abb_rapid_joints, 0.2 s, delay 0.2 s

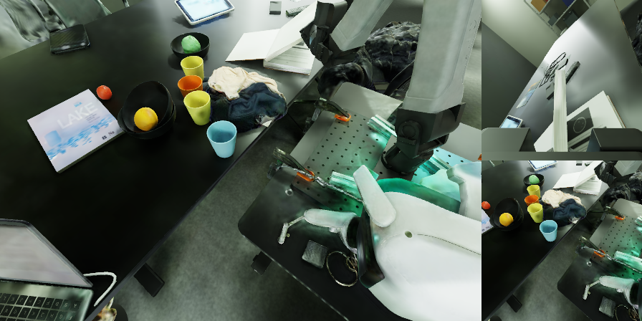R joints -29 121 46 68 34 50, 409 -307 131, 44 -89 -10, -66 -25 -71, 14. Camera 121 392 464, 36 -40 -85, -78 -63 -4
MoveAbsJ [-29.4,121.0,46.3,67.6,33.9,49.7], vmax, fine, tool0;
g_MoveTo 13.6;

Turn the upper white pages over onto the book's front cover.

MoveAbsJ [-21.1,120.5,57.6,56.9,44.5,24.1], vmax, fine, tool0;
g_MoveTo 0.6;
